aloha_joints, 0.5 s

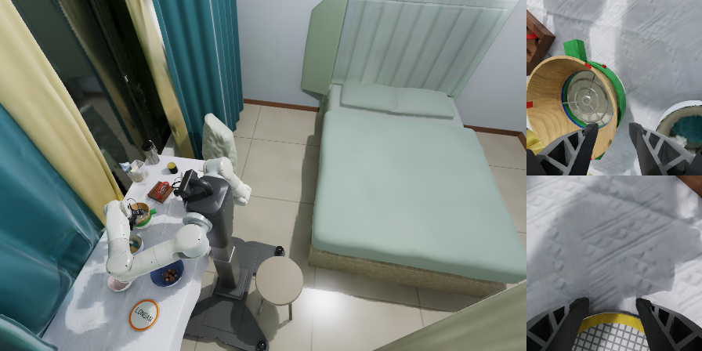R joints -111 -81 101 -127 -64 57 86, 282 -234 11, 29 17 -94, 50 -87 0, 45. L joints 6 -58 1 -91 6 -6 -67, 462 3 157, 13 -29 -95, -40 86 -31, 29. Camera -374 658 1519, 10 -62 -78, -99 -16 0
[0.102, -1.012, 0.016, -1.584, 0.111, -0.105, -1.173, 0.35, -1.942, -1.412, 1.768, -2.211, -1.116, 0.992, 1.506, 0.55]

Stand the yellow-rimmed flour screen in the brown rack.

[0.102, -1.012, 0.016, -1.584, 0.111, -0.105, -1.173, 0.37, -1.940, -1.449, 1.781, -2.189, -1.116, 0.957, 1.484, 0.54]
